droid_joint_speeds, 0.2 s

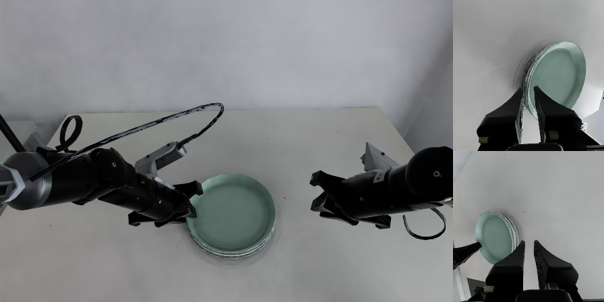R joints 17 82 -41 28 29 18, 279 -152 91, 36 38 -85, -27 -83 -49, 18. L joints -26 91 -46 -43 24 -3, 291 98 50, 26 -41 -88, 18 -87 46, 21. Camera 10 9 507, 71 2 -71, 1 -100 -2

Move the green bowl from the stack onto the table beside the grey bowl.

[0.00, 0.00, 0.00, 0.00, 0.00, 0.00, 0.82, 0.05, -0.42, 0.09, -0.05, 0.04, 0.05, 0.76]
